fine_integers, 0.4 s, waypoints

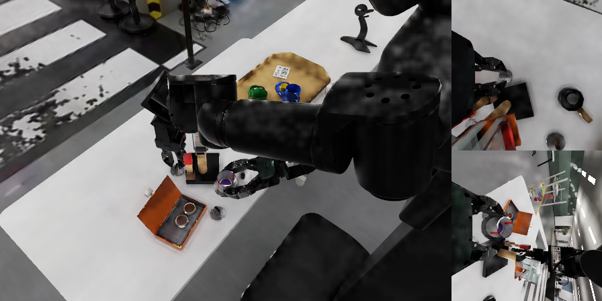R 324 134 107, 67 64 -39, 69 -72 0, 56. L 529 146 42, 2 -3 -100, -91 -41 -1, 25. Camera 5 535 918, 38 -48 -79, -78 -62 0
32373,13375,10712,-21566,-8579,-14269,5597,52943,14568,4220,26211,-17039,551,2494

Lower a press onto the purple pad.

32394,13378,10729,-21562,-8570,-14282,1539,52907,14700,3966,26226,-16989,538,0
